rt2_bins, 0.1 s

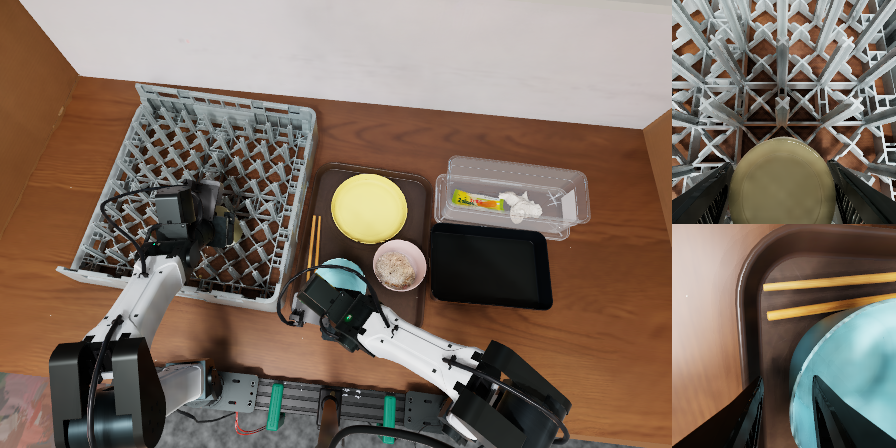R 177 9 41, 21 18 -96, 98 -7 20, 32. L 346 284 99, 63 -4 -78, -5 -100 1, 62. Camera 41 7 899, 37 2 -93, 10 -100 2

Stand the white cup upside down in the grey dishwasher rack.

0 128 128 128 128 128 128 188 128 128 128 128 128 129 47
